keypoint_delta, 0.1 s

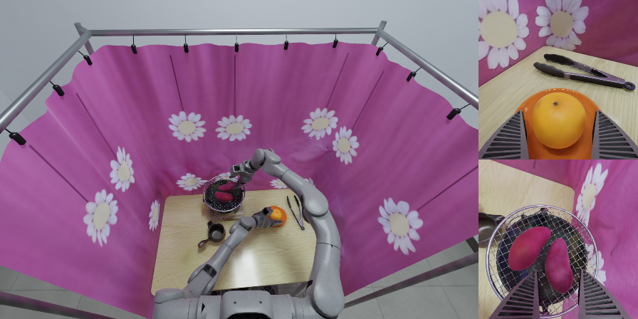R -18 1043 732, -44 88 16, -23 -28 93, 62. L 259 1272 640, 66 59 47, 57 1 -82, 106. Camera 1307, 1 75 66, 100 -2 0

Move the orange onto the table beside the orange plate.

R500500500501501496499499505 L502498501503500499497498506
